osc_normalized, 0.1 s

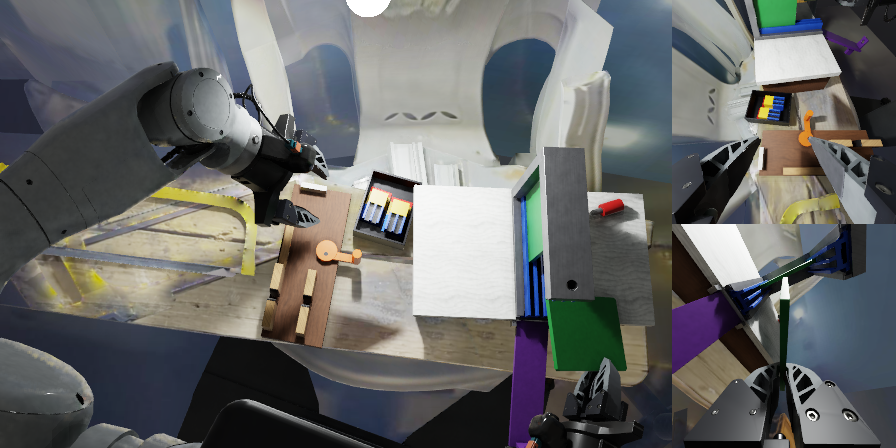R 278 -276 117, 98 -1 -18, 16 -37 91, 6. L 361 154 125, 10 -57 -82, -99 -17 0, 60. Camera 88 22 992, 27 10 -96, 35 -94 0

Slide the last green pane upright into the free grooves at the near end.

[-0.040, 0.028, 0.005, 0.101, 0.033, -0.007, 1.00, 0.000, 0.000, 0.000, 0.000, 0.000, 0.000, -0.51]
